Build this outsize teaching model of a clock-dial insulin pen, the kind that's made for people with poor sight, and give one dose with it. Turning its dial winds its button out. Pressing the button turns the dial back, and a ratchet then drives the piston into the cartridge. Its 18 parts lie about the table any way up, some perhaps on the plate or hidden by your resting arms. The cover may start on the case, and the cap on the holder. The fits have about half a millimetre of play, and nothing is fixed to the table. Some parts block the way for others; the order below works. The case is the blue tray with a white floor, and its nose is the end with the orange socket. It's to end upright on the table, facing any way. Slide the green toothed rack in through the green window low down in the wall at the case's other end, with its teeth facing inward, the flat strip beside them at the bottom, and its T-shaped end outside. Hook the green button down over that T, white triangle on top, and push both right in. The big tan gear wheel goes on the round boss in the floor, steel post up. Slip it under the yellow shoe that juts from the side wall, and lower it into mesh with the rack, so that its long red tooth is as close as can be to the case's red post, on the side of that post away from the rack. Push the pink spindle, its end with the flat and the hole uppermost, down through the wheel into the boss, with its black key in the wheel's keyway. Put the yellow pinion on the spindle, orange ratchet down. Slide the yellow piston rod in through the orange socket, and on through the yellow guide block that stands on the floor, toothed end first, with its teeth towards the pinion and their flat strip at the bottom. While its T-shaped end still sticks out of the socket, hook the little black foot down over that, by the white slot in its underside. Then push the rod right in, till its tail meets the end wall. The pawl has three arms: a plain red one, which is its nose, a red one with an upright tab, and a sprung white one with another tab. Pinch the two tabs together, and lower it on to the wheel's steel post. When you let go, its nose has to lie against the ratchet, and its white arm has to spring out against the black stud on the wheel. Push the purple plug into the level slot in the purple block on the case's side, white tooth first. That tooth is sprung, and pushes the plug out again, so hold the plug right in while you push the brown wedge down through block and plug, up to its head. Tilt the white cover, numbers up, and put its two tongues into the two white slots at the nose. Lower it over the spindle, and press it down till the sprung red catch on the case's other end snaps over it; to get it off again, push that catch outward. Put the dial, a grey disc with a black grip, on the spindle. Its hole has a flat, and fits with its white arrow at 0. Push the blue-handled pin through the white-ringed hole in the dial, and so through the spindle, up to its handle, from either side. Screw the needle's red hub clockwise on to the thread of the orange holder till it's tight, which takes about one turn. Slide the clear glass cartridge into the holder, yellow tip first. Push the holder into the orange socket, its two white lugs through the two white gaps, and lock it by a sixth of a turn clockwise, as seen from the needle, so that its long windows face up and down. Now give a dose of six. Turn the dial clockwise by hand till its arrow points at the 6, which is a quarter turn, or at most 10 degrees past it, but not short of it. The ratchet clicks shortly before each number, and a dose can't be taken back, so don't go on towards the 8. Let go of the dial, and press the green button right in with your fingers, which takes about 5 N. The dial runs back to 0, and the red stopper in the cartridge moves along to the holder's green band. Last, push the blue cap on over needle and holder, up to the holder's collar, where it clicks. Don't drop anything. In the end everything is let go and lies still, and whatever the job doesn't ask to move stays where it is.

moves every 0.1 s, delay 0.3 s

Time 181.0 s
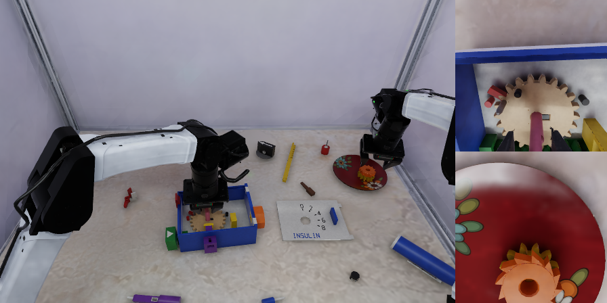C540 R608652413506598519597499474058 L485649370495599517599503510028

R501514501 L502471501503500498500
R501512499 L501472500502500498500
R501510498 L500472499
R502509497 L500473498
